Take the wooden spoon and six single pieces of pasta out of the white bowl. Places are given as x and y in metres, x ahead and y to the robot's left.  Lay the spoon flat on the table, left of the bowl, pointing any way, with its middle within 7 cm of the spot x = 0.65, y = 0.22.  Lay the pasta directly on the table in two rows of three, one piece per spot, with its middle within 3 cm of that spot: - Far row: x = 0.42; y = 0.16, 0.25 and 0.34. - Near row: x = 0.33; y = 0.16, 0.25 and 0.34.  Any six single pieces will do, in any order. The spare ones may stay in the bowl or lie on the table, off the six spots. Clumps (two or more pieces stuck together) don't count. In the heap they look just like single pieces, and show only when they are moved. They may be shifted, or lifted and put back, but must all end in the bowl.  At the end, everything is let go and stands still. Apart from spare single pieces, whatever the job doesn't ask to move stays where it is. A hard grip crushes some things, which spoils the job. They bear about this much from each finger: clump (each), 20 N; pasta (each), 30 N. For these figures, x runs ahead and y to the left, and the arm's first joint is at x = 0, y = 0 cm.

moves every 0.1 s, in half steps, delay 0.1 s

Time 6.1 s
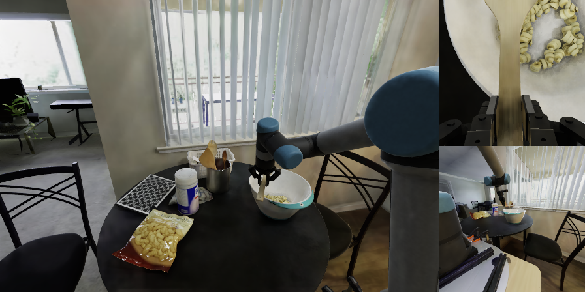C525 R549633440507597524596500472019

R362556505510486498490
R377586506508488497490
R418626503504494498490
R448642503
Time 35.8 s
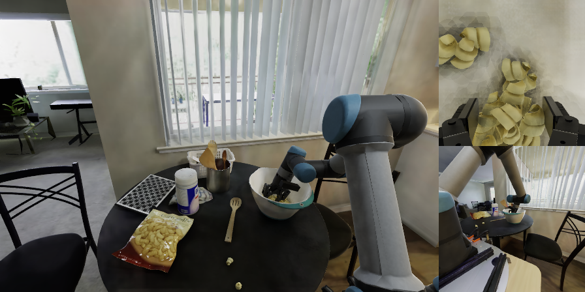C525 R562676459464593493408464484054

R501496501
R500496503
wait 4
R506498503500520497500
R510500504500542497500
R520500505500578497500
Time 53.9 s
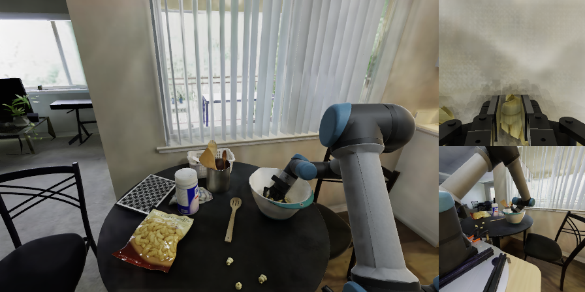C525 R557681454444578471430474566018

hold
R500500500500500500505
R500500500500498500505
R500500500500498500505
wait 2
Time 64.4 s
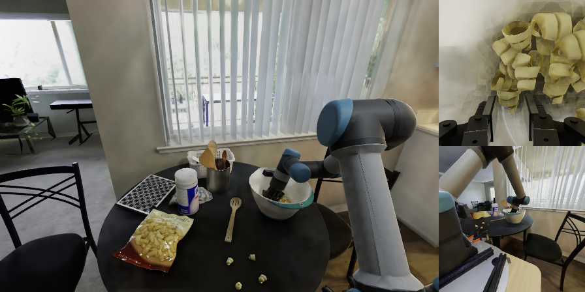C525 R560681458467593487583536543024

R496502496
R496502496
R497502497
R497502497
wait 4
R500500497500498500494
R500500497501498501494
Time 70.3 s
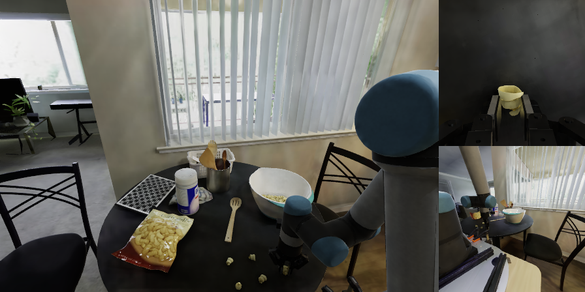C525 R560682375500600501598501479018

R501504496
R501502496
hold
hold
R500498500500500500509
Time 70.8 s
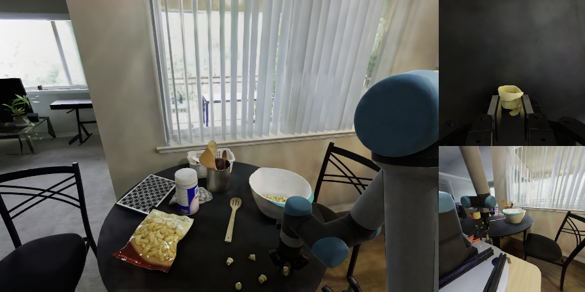C525 R560683375500600500598500479018

R500496500500500500509
R500496500500500500508
hold
hold
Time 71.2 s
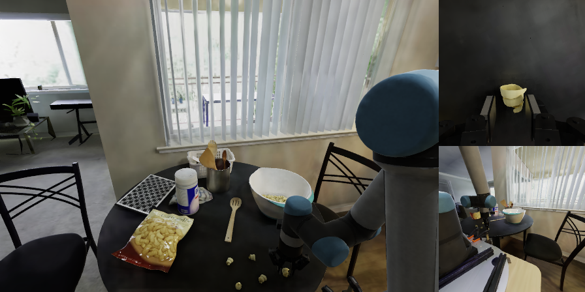C525 R560682375500600500598500479027

hold
R500470503
R501442501
R500396508500506500500
R500372511500510500500
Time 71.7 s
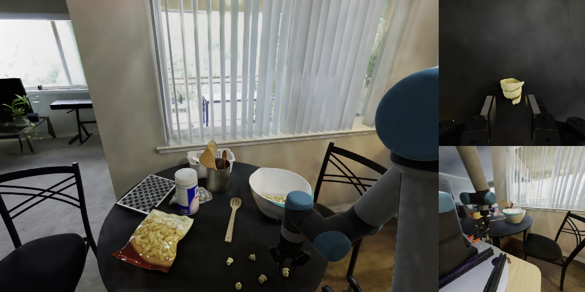C525 R561676375500600500598500478027

R501350523501516499500
R502350527503520500500
R506364558501524501500
R509380585501526501500
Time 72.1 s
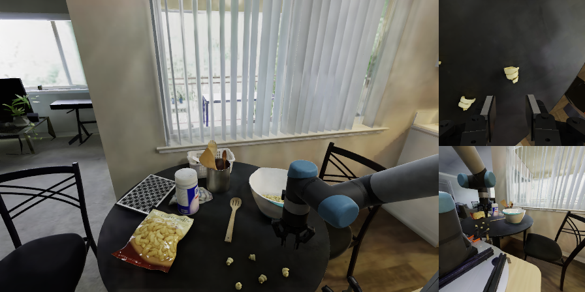C525 R561653377500600500596499470027

R513422621500528500500
R515452637500530500500
R517482649500528500500
R519488651500526500500
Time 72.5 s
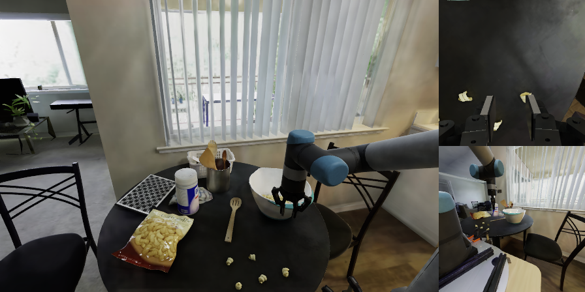C525 R563636400500600500588500452027

R517494652500524500500
R519494651500526500500
R516496651500526500500
R516500651499528499500
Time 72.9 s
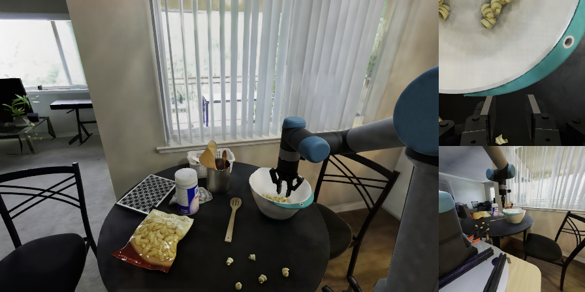C525 R566634428500600500579501439027

R505534638501526514500
R496568625501524528500
R481610588505520548500
R473630562505518554500
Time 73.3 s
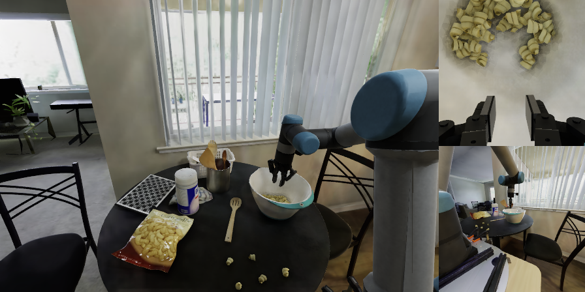C525 R567639450492600501569507428027

R469638534508512556500
R470636524506510552500
R478606512504504539500
R485578505503502530500
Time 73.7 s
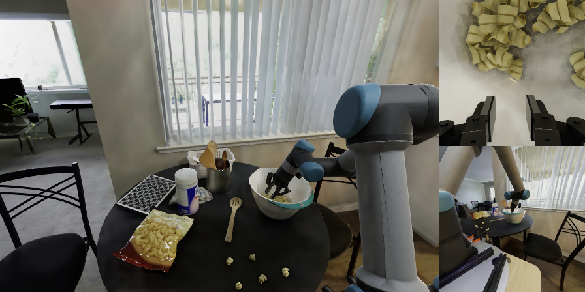C525 R561665459456589508554534423027

R494538500502500513500
R499518499
R501504499
hold
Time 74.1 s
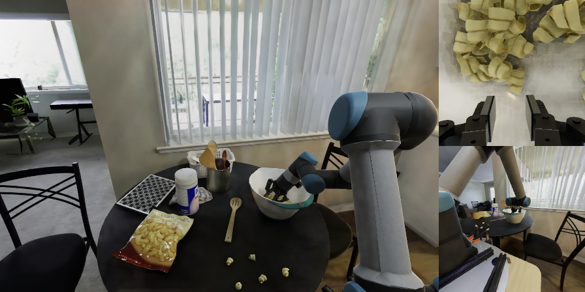C525 R560672460448585509550539423027

hold
R497512497499510504500
R496520496498522509500
R486532498496526510500
R483538501498520509500
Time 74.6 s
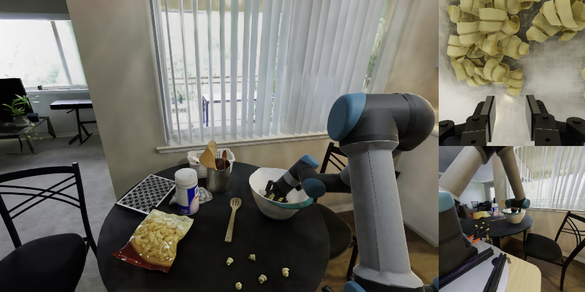C525 R559674460446583513543540419027

R482536502499510504500
R486526501
R492512500
R496506499
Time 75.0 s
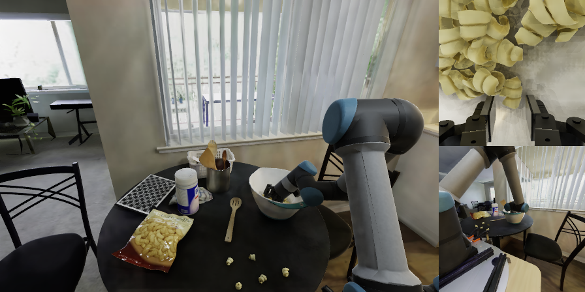C525 R556679460445582516536541416027

hold
hold
R499502501500500500490
R499502501499500501490
R500502500499500501491
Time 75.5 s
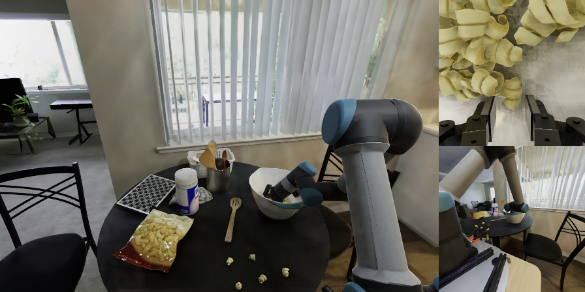C525 R556680460445582516536541416022

hold
hold
hold
R504502496494480495505
R507504493488460492505
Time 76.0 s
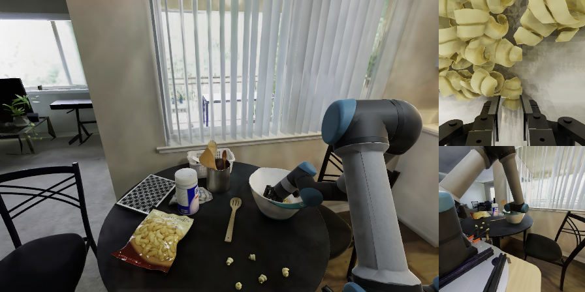C525 R556680460444582516536541416017

R510504490484446488505
R508502491484446491500
R505502494490466493500
R501500499497486497500
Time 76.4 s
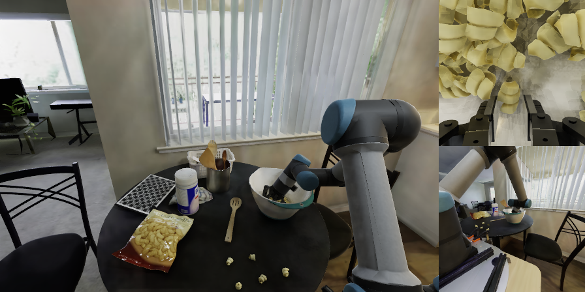C525 R557681458449585490563530428022

hold
hold
hold
hold
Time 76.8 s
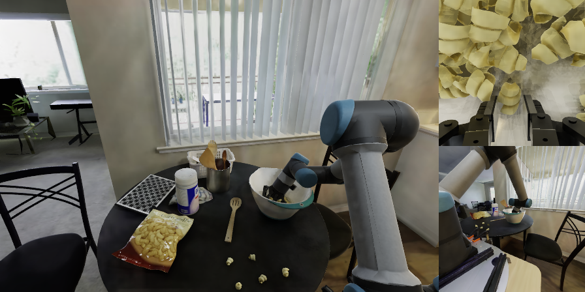C525 R558681458450586489565529430022

R504500498502508483500
R510504498503518465500
R507502498503516470500
R503500500501508487500
hold
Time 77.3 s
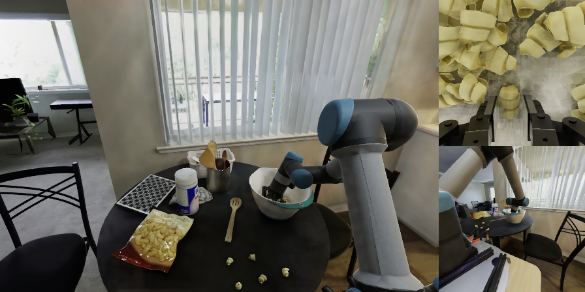C525 R559682458463593493563520425022

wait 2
R499498501500500500495
R500498500501498501495
R500498500501498501495
hold
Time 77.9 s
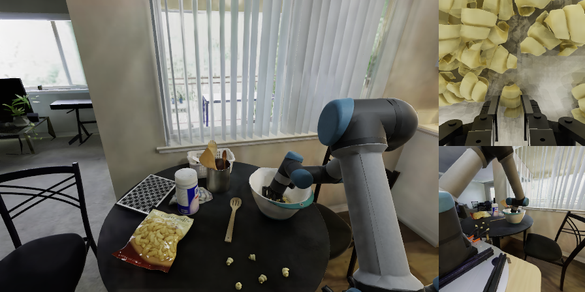C525 R559682458463593493564520425018

hold
hold
R501482501
R501464501
R499422501505500477500
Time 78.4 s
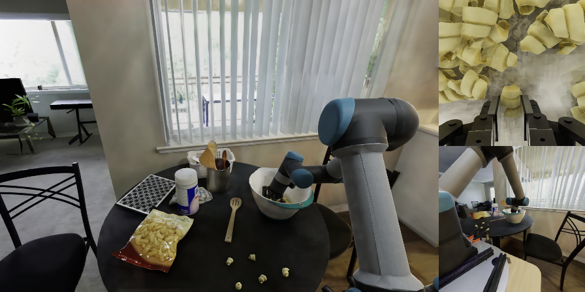C525 R559680458463593493564520426018

R499392501508500456500
R496386502509500449500
R496402502508500459500
R496446499505500477500
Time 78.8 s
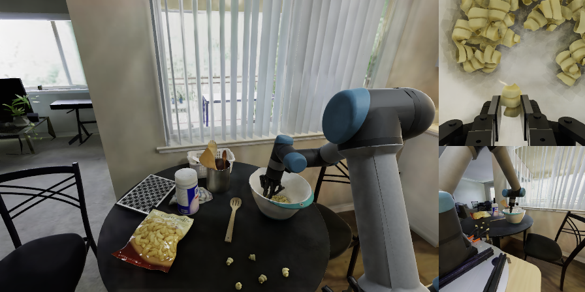C525 R558663458486599497567507426018

R497478500502500491500
hold
hold
hold
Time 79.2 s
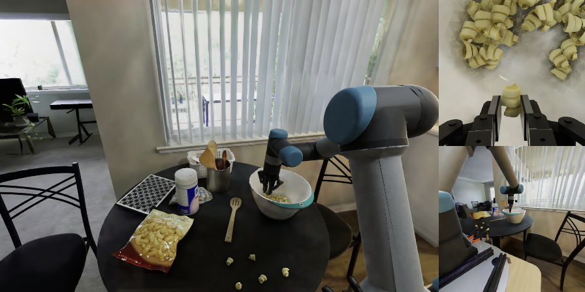C525 R558658458493600499567504426018

hold
R505474494500500497500
R511446488501500493500
R518398478501500490500
R520372472502500489500
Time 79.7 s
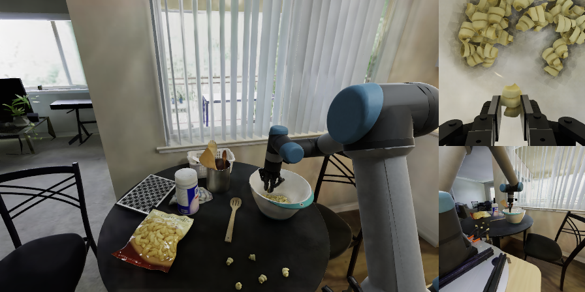C525 R559654457494600499567503426018

R509388432502500491500
R497424394
R482466361
R479484355
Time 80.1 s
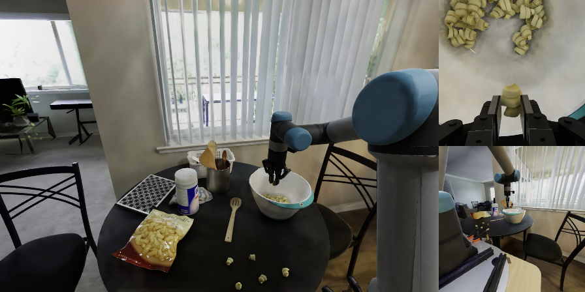C525 R561634442500600500567500426018

R474500348
R477500348
R476524355
R478548365
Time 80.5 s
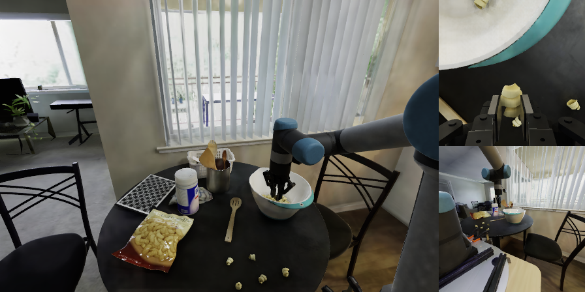C525 R556634415500600500567500426018

R484596403
R491624440
R496648475
R500652489
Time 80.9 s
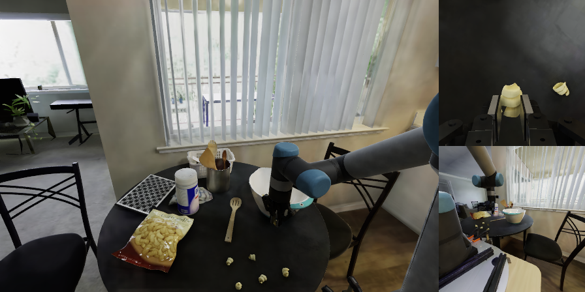C525 R554651399500600500567500426018

R501644496
R501632496
R501594496
R501566496
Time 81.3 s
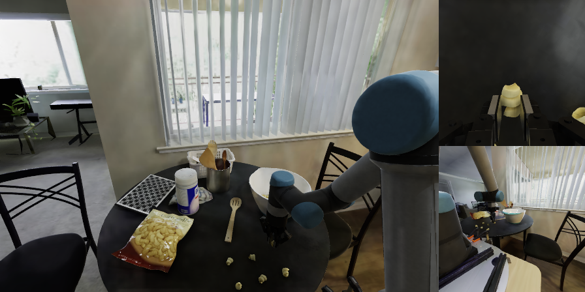C525 R554674398500600500567501426018

R500528497
R501514496
hold
hold
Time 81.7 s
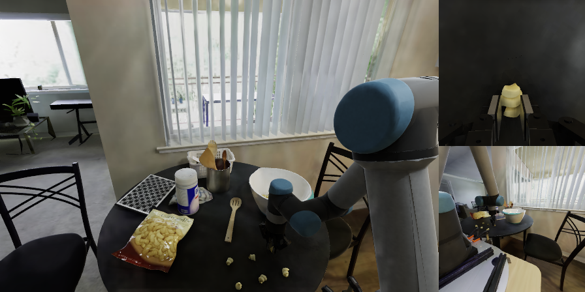C525 R554682398500600500567500426018

hold
R501500499500500500522
R501498499500500500522
R500496500500500500522
R500498500500500500509
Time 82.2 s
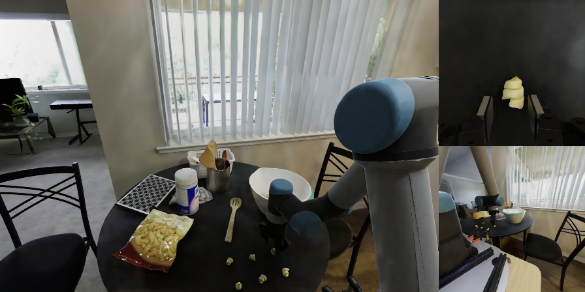C525 R554682398500600500567500426035

hold
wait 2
R500474500
R500450500
R493408496
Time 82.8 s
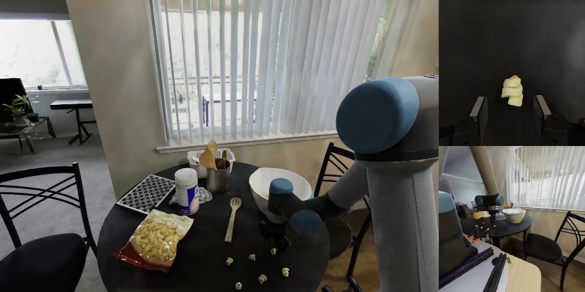C525 R554681397500600500567500426040

R487386491
R471370478
R459372468
R450374459
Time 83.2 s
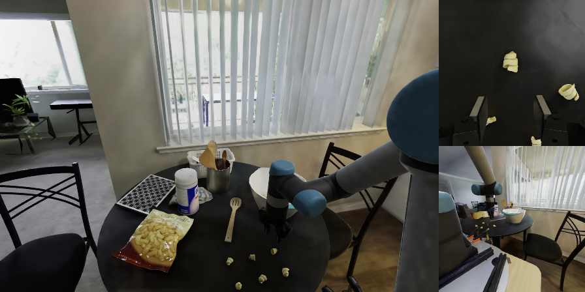C525 R552662395500600500567500426040

R450374459
R450376459
R449376458
R450380457
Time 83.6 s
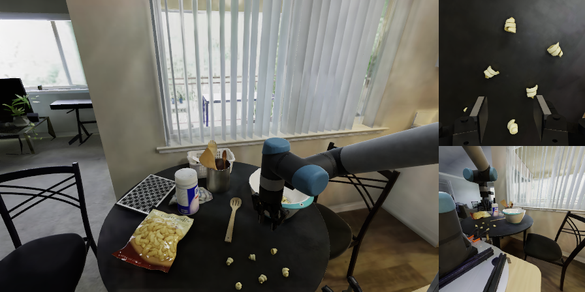C525 R542637387500600500567500426040

R452382458
R462404468
R469422474
R484460488
